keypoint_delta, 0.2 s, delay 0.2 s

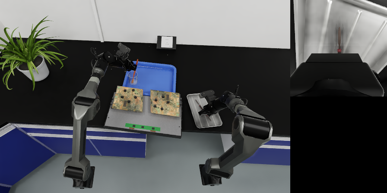R 363 846 481, -9 96 25, -92 1 -40, 25. L -66 718 722, 57 66 48, -73 15 67, 35. Camera 866, 1 82 57, 100 -1 0

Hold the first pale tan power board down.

R500500500504500502496500498 L500503500498501501504499495
